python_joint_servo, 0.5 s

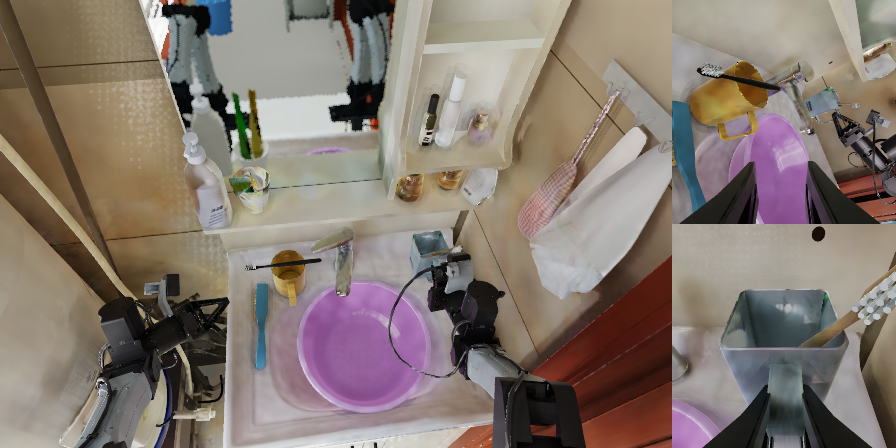R joints -12 90 34 39 -16 -5, 435 -298 152, 96 7 -27, 7 -100 0, 18. L joints 12 88 47 11 64 -29, 387 181 198, 57 -79 -22, -35 -48 81, 31. Camera -26 2 958, 61 -8 -79, -13 -99 0
right.servo_j([-0.214, 1.570, 0.602, 0.684, -0.272, -0.079])
right.gripper.move(0.018)
left.servo_j([0.212, 1.529, 0.819, 0.194, 1.110, -0.504])
left.gripper.move(0.031)

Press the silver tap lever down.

right.servo_j([-0.243, 1.917, 0.618, 1.073, -0.375, -0.094])
right.gripper.move(0.000)
left.servo_j([0.214, 1.544, 0.826, 0.204, 1.117, -0.503])
left.gripper.move(0.030)
